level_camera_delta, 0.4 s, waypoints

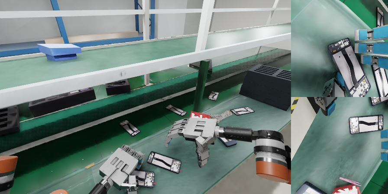R 200 547 398, 25 97 -8, 39 -17 -90, 141, tips -101 -33 150, -162 -198 128, -135 -219 125, -105 -237 123. L -68 628 339, -9 99 11, 1 -11 99, 46, tips -100 58 140, -113 138 143, -71 127 132, -42 139 125. Base. Camera 649, -1 52 85, 100 2 0

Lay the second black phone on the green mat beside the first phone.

R500500500500500500499t500500500i500500500r500500500 L500502501500500500498t499500500i500500500m500501500r500501500 B500500500
